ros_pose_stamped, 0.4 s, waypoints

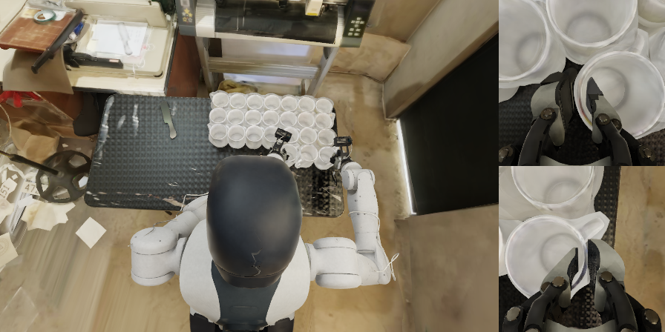R 461 -397 94, 68 7 -73, 11 -99 0, 9. L 477 -145 87, 63 -26 -73, -37 -93 0, 8. Camera 30 0 1220, 30 0 -95, 4 -100 1
right_pose: {position: {x: 0.4610, y: -0.3972, z: 0.0945}, orientation: {x: -0.928, y: -0.052, z: -0.369, w: 0.018}}
right_gripper: {position: 0.0088}
left_pose: {position: {x: 0.4765, y: -0.1449, z: 0.0869}, orientation: {x: 0.913, y: -0.178, z: 0.361, w: 0.070}}
left_gripper: {position: 0.0085}

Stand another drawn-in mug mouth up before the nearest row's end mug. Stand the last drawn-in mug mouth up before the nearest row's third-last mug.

right_pose: {position: {x: 0.4605, y: -0.3976, z: 0.0941}, orientation: {x: -0.929, y: -0.052, z: -0.365, w: 0.018}}
right_gripper: {position: 0.0280}
left_pose: {position: {x: 0.4747, y: -0.1474, z: 0.0882}, orientation: {x: 0.913, y: -0.177, z: 0.361, w: 0.071}}
left_gripper: {position: 0.0262}
